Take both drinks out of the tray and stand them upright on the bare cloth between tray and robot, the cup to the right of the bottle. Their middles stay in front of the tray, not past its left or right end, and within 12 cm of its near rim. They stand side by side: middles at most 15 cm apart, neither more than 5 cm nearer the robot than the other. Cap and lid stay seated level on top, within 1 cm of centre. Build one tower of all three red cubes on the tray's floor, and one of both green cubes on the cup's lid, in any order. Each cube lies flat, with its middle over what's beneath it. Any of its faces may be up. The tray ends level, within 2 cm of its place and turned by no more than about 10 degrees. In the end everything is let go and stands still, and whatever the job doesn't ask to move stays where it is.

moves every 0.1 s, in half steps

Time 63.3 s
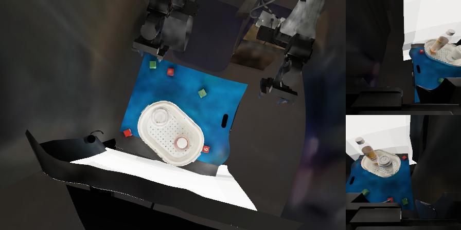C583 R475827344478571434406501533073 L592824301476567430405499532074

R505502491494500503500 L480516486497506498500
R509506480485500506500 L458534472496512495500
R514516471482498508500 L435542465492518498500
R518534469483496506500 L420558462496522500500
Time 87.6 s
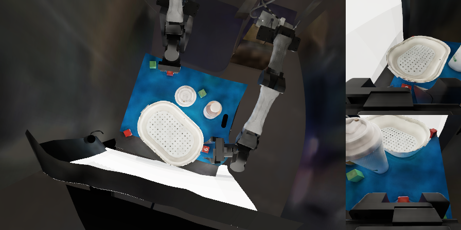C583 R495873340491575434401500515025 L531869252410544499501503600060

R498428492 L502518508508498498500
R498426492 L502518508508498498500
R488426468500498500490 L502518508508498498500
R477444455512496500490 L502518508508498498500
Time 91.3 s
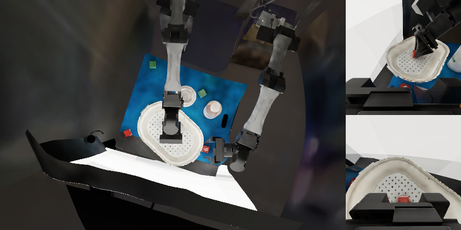C583 R497871267500575434400502502024 L531869253410544500500500600060

R502476497495504502490 L502512501
R502476497495504502490 L502512501
R502476497496504503490 L502512501
R501476498496504503490 L502512501
R502474497496504503490 L502512501
R501474498496504503490 L502512501
R502474497496504503490 L502512501
R502474497496504503490 L502512501
R501474498496504503490 L502512501
R502474497496504503490 L502512501
R502474497496504503490 L502512501
R502474497496504503490 L502512501
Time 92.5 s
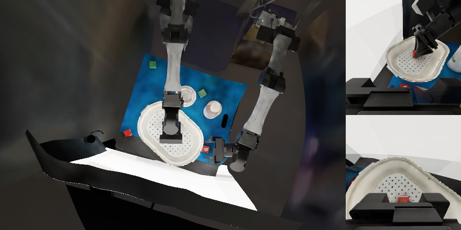C583 R497871266500575434400502502024 L531869253410544500500500600060

R494488499498504503527 L500512500
R486502501502506505527 L502512501
R484502500502506505523 L502512501
R487502499500506504500 L502512501
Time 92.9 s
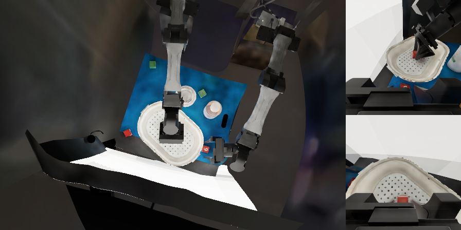C583 R497871266500575434400502502052 L531869253410544500500500600060

R496502500501502503500 L502512501
R503502499500500500500 L502512501
R498472520503500504500 L502512501
R495442538505500507500 L502512501
R468414544493492508500 L502512501
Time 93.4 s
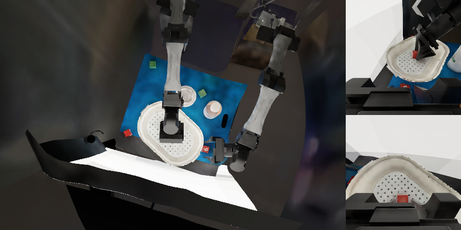C583 R497871269500577436400501502051 L531869253410544500500500600060

R442382541479484504500 L502512501
R417382529470478504500 L502512501
R403394509462476502500 L502512501
R409422506464472503500 L502512501
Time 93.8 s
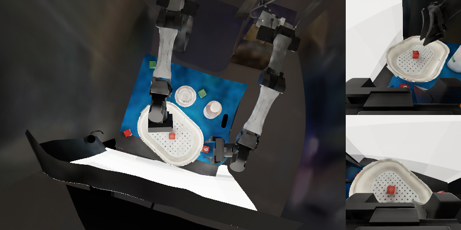C583 R482859275503570429400500496051 L531869253410544500500500600060

R426446513471468502495 L502512501
R439452514474464501495 L502512501
R444444514472462500500 L500512500
R443454516474462497500 L502512501
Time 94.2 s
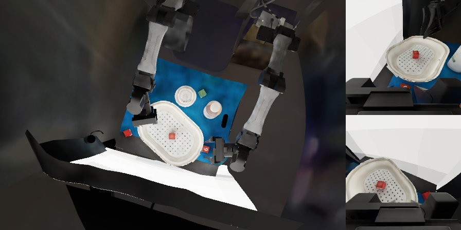C583 R469857278513564425401501483045 L531869253410544500500500600060

R439466518478464494500 L502512501
R440482521483466493500 L502510501
R447498509483468493500 L502510501
R458512497486472492500 L502510501
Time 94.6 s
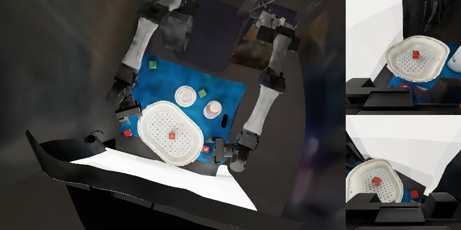C583 R456853281523555420404500472045 L531869253410544500500500600060

R474530492492476491500 L502510501
R492544491498482492500 L502510501
R501542489501486494500 L502510501
R502534488500490496500 L502510501
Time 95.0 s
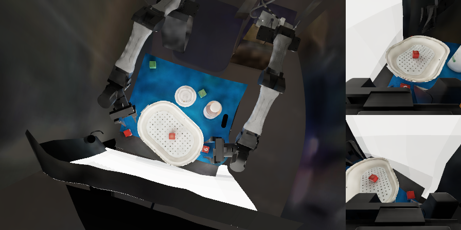C583 R452858279530552420406501466045 L531869253410544500500500600060

R501524489499494497500 L502510501
R503502495 L502510501
R505482496496498500500 L502510501
R502482497 L500508500
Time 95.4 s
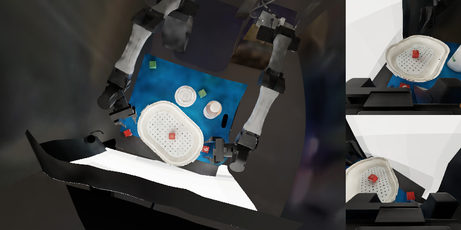C583 R452859278531552420406501465045 L531871253410544501500499600060

R504486497
R504486497
R504486497
R504486497 L501496498
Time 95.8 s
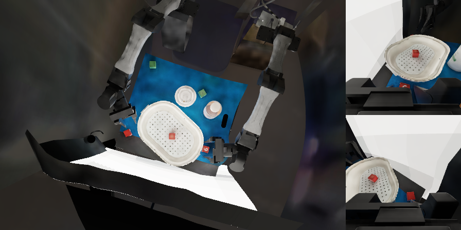C583 R452859278531552420407502464045 L531871253410544501501498600060

R504486497 L500496500
R501488498
R501488498
R501488498
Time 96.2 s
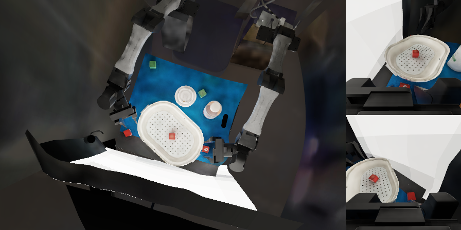C583 R452859278532551420407502464045 L531871253410544501501498600060

R499488497
R499488497
R499488497
R499488497
R499488497
R499488497
R498488499
R498490499
R499490497
R499490497 L499496497
R499490497 L499494497
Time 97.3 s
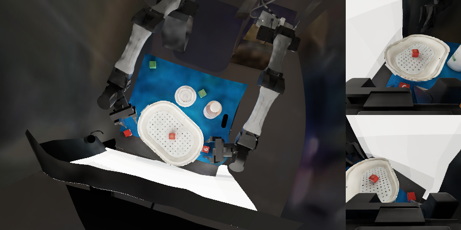C583 R452859278532551420407502464045 L531872253410544502501498600060

R498490499 L499494497
R488514493505504498500 L499496497498500499460
R479540488515510494500 L500498500500500500460
R472548477515512494500 L500498500500500500462
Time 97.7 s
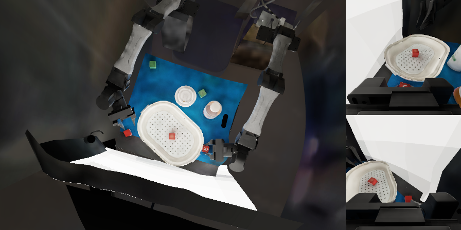C583 R450853275531548418407498464045 L531872253410544502501498600030

R473580478519512490500 L501498498500500500479
R476610486521512491500 L500498500500500500479
R477618487520510493500 L498498499500500500479
R484618500520510493500 L514472496496500500490
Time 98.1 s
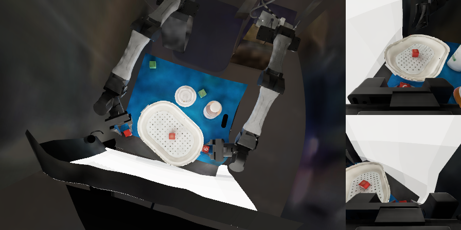C583 R447858269530547417406498465045 L531872253410544502501498600029

R490610510520510493500 L531446494490498501490
R495606518520508493500 L542420494487500502490
R495602518519508495500 L542414491486498501490
R494602515519508495500 L544392479481490501490
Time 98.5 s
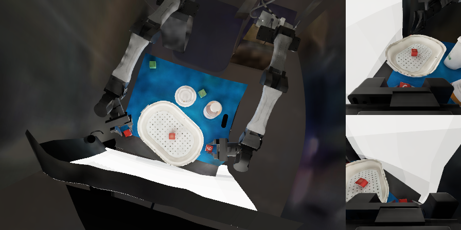C583 R447863269530549418406500466045 L536868253411545501500498600029

R492602514516508495500 L542380482480484498490
R492602514516508495500 L536386486483482497490
R494602515516508495500 L502390492482474495490
R494600515516508495500 L472402500486466492490
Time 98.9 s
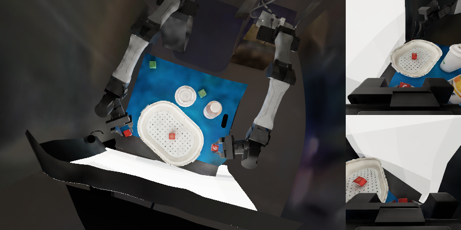C583 R447865269530549418406500466045 L540857254412547493492501600029

R494594515516508495500 L469424501489466491490
R494590515517508494500 L452424503490462494490
R494588515517508494500 L449422501491454492490
R494560510513504498500 L454420500492444493490
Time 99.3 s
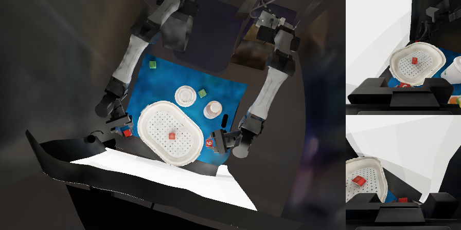C583 R447867269530549418406501466045 L532852259417553481477500597029

R495530504503500502500 L456412496491438495490
R494528503 L455398495491438500490
R495530504 L453388490488436505490
R495532504 L470402483487448507490
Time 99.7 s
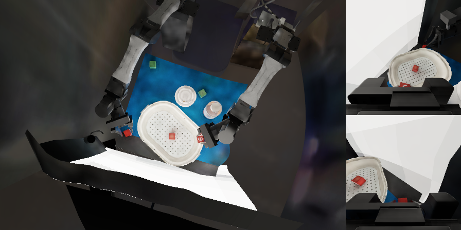C583 R447867269530548418406500466045 L523847263427557463456501590029

R495532504 L477416492494446503490
R495532504506502501500 L480424503499444502490
R495532504506502501500 L472432509496438507490
R495532504506502501500 L461446517494436510490
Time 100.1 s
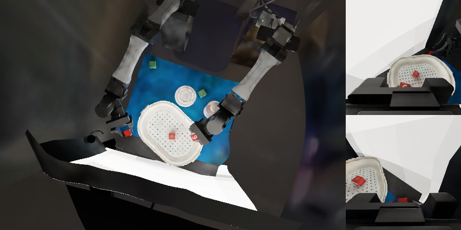C583 R447867269530548418406500466045 L517843265438559448436500577029

R495532504506502501500 L458458525489438515490
R495532504506502501500 L462460522485436519490
R495532504507502499500 L471460516480436523490
R495530504505502498500 L473452508473436528490
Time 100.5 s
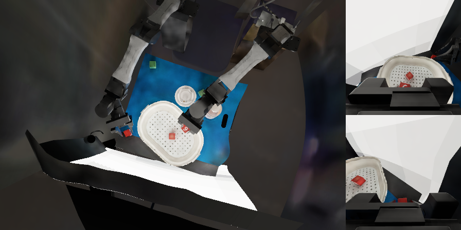C583 R447867269530548418406499465045 L509849273451558434420500560029

R497530505505502498500 L480468495476446523490
R497530505507502499500 L483480486479458518490
R496530507507502499500 L488488477483468513490
R497530505505502498500 L490510476488474509490
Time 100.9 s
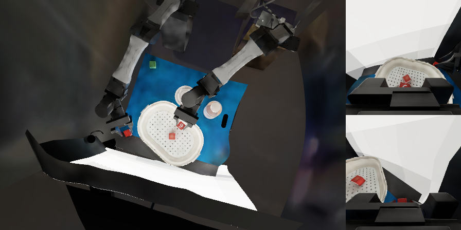C583 R447867269530548418406499465045 L505848275459549423411499546029

R499530506505502498500 L495530481494480503490
R499530506506502497500 L494540478495484502490
R499530506506502497500 L491538479496488500490
R496530507506502497500 L489528478495492502490
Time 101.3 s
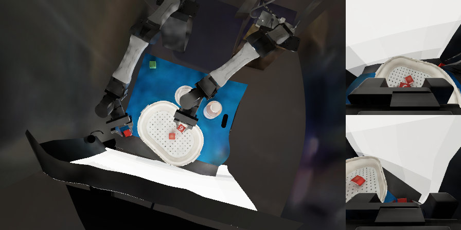C583 R447867269530548418406499465045 L506854273464549421409500541029

R496530507506502497500 L487518479496494503490
R499530506506502497500 L485508478495494504490
R497530505506502497500 L484502475493494505490
R497530505506502497500 L487490481494494506490
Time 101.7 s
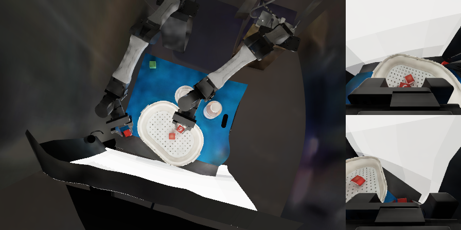C583 R447867269530548418406499465045 L505858272465551421409501541029

R499530506506502497500 L489482487493494508490
R499530506505502498500 L491480488493494508490
R499528506505502498500 L492480486494494506490
R499528506506502497500 L492480486494494506490
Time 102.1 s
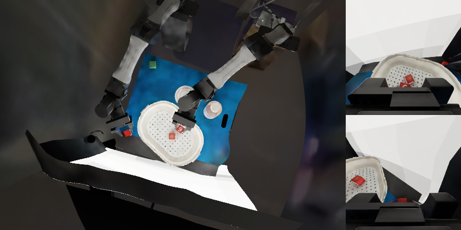C583 R447867269530548418406499465045 L505858272465551421409500541029

R496528507506502497500 L492480486494494506490
R499528506505502498500 L492480486493494505490
R499528506505502498500 L492480486493494505490
R496528507505502498500 L492480486493494505490
R499528506505502498500 L492480486493494505490
R499528506506502497500 L492480486493494505490
R499528506506502497500 L491484488494496506490
R496528507506502497500 L492492493
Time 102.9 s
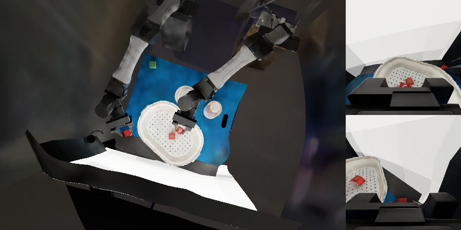C583 R447867269530548418406499465045 L504855270465547419408499539029

R496528507505502498500 L497502498
R499528506505502498500 L497508501
R499528506506502497500 L497508501
R499528506506502497500 L497508501
R496528507505502498500 L497508501
R499528506506502497500 L497508501
R499528506505502498500 L497508501
R499528506506502497500 L497508501
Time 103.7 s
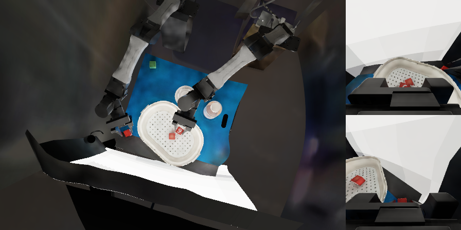C583 R447867269530548418406499465045 L504855270465547419408499539029

R499530506506502497500 L499504502
R496528507506502497500
R497528505505502498500
R499528506506502497500
R501530510506502497500 L497522498503502490490
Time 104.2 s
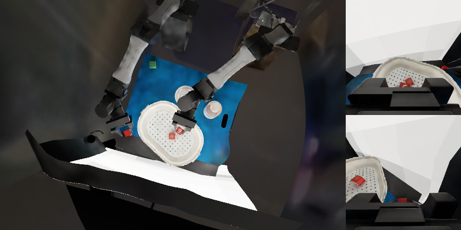C583 R447867269530548418406499465045 L504856270466547419408499539029

R505532512507500495500 L494548494506504481490
R506536515509500496500 L485554489506506481490
R506540517510500494500 L486558492509508480490
R506542517510500494500 L491554495508508482490
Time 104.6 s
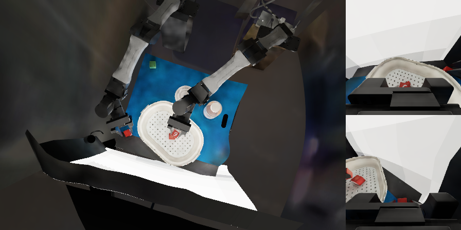C583 R447867269530548418406499465045 L499861267466548419408501539029

R508544518510500494500 L492542498506508485490
R507540516510500494500 L490530497503506490490
R506536515509500496500 L487522495500506496490
R502522508505500496500 L490520497500506496490
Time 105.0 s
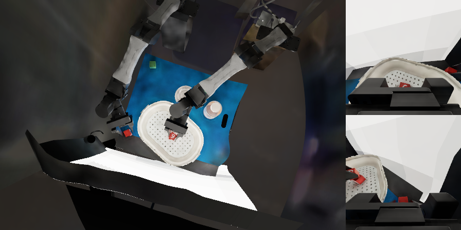C583 R447869270530549419406500465045 L497863264466548419408501540029

R502516505504500497500 L497522501500506496490
R500512504 L498522503501506494490
R500512504 L500522504501506494490
R500512504 L500524504502506492490
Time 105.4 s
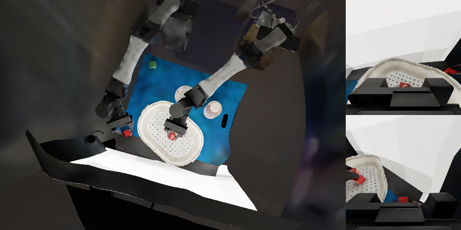C583 R447868270530549418406500465045 L496863264465547419408501540029

R500514504 L500516504503506495490
R502514505 L500510504502504497490
R502516505 L500504504503504499490
R502516505 L499498506
R501516507 L499498506502504501490
R501516507 L499498506
R502516505 L499498506
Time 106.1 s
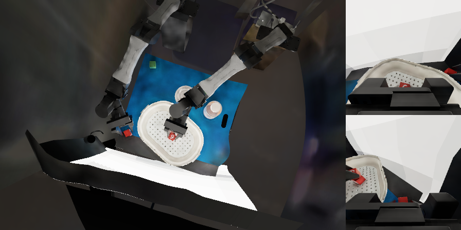C583 R447868270530549418406500465045 L496863264465546419408501540029

R502516505 L500498504
R502516505 L501500507
R501516507 L501500507
R502516505 L501500507
R502516505 L501500507
R502516505 L501500507
R502516505 L501500507
R502516505 L501500507
R502516505 L501500507
R502516505 L501500507
R502516505 L501500507
R502512505 L502498505
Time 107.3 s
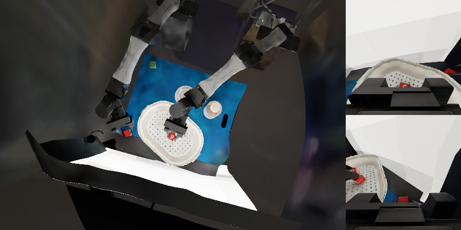C583 R448869270531550419406501465045 L496863264465546418408500540029

R500508504 L504498505
R500506504 L504498505
R500504504 L504498505
R501504503 L503498506
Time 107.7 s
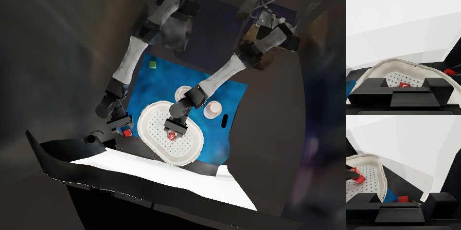C583 R448869270531550419406501465045 L495863264464545418408500540029

R501506503 L504498505
R500504504 L506498506
R500504504 L506498506
R500506504 L506498506
R500504504 L506498506
R501506503 L506498506
R500506504 L504498505
R500506504 L505498503
R500504504 L505498503
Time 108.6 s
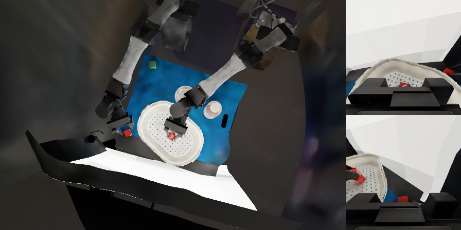C583 R448869270531550419406501465045 L495863264463546419409499541029

R501506503 L505498503
R499504502500500500463 L503500502501500498527
R497504501500500500463 L500502500500500500527
R497504501500500500476 L501502498500498500524
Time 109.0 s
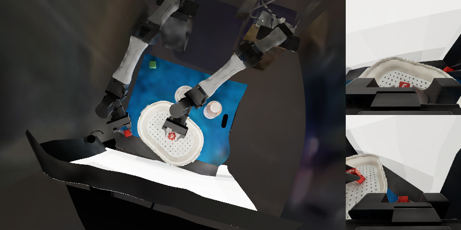C583 R448869270531550419406501465025 L496864265464547420409500541054

R497504501500500500483 L498496495
R497504501500500500483 L497492494
R497504501500500500483 L495490493
R499454502496500503490 L506452517495498502500
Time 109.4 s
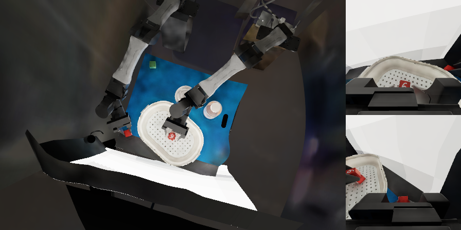C583 R448870270531550419406501465025 L496865265464549420409501541055

R498402503494500503490 L519412540494496499500
R510392506496504503490 L527394559497498498500
R522386506499508502490 L520374557494498503500
R531396510503512499490 L522380551493496508500
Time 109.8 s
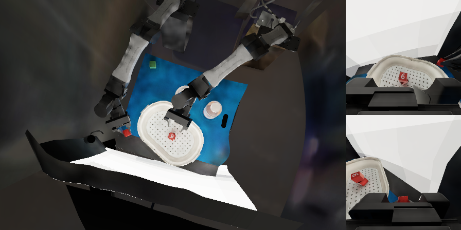C583 R448863270530551419406501466025 L499853276463551422410502545055

R540374506497522501490 L531400563500500504500
R552350497489530503490 L540422580507502499500
R566358501486532504490 L545440583510506494500
R565368495482532504490 L543446579507510495500
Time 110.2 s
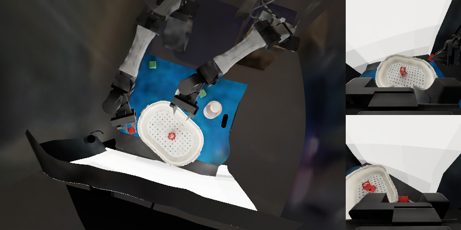C583 R456851272522552418403502476025 L506840288461554425412502548055

R558390498482532504490 L541452574505512496500
R531420499486528501490 L527470545502508497500
R532436504488528500490 L526470544499512502500
R542438510488530500490 L528468548494516506500
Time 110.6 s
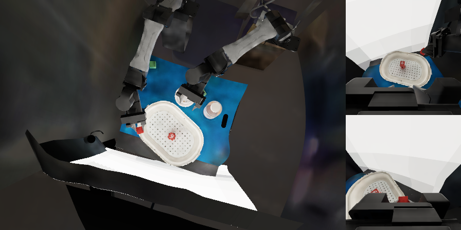C583 R464846272513551415401502485025 L513836298459558430415503552055

R553438516488530500490 L532466553493518508500
R565424511486528501490 L531456547489520512500
R568416506480526503490 L529456537486522517500
R564418509481528501490 L541470537488524514500
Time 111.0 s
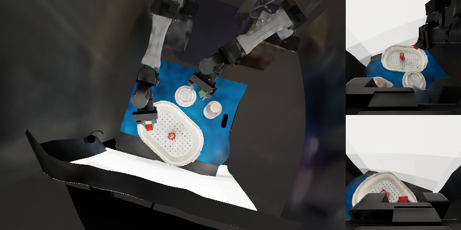C583 R475844275506552415400502494025 L523835309452559435420502560055

R538428510483524502490 L520476518489518512500
R535436511484524500490 L513490514489520512500
R540440515487526499490 L515504513488520514500
R551444520488528498490 L533524523488524509500
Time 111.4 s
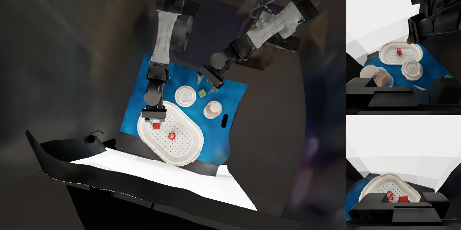C583 R482842276498552415400501503025 L530839316445560441427501569055

R542442515487522499490 L517506510488518509500
R548440513485520498490 L506504501486518513500
R544442516485522498490 L503510499484520516500
R549446519486526497490 L518532505486522513500
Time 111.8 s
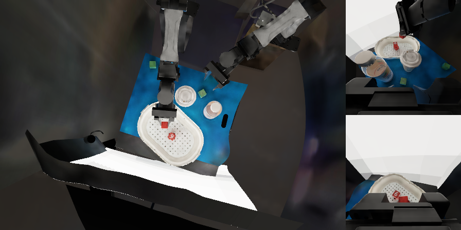C583 R490841277492552415400500510025 L537847322440560447435501576055

R535446515486522497490 L510518499487516511500
R529470502488516498490 L492518489489514512500
R514490496491514500490 L479514481489510512500
R507504492494512499490 L480524479491508511500
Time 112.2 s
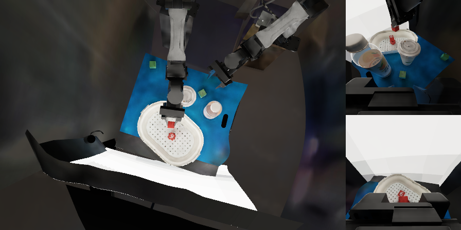C583 R496840277488551415401500514025 L540854324436560452440500580055

R506516490496512500490 L484530479493506508500
R508526486498510499490 L485534478495506504500
R511524488498508499490 L485528478494504503500
R510516490 L479520472493502505500
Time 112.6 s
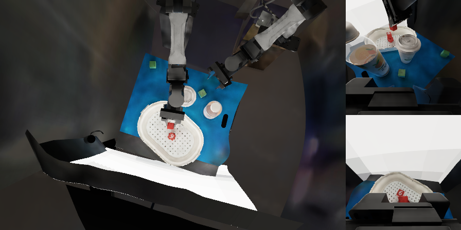C583 R496846276486553417401499517025 L540859325434561455443499582055

R507502488494504499490 L474512469492500507500
R505496487492504498490 L471510465492498507500
R505500487492502498490 L473510466492498507500
R505502487494502499490 L472508464492496507500
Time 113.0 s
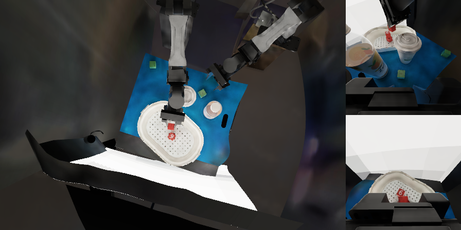C583 R496848275486554417401499517025 L538862324434560456443499582055

R505496487492502498490 L474502465492496507500
R504488489492502498490 L477496467492496507500
R506478490489502499490 L478486469491496508500
R506474490489502499490 L480484470491496508500
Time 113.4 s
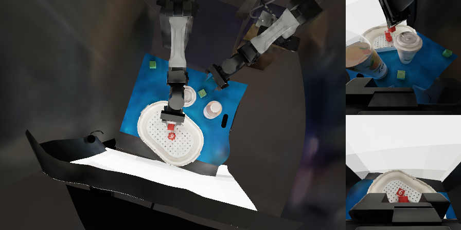C583 R496850275486555418401499517025 L537863324434560456443499582055

R505474491489502499490 L480486470491496508500
R505476491489502499490 L480486470491496508500
R505476491489502499490 L482486471491496508500
R505476491489502499490 L482488471492496507500
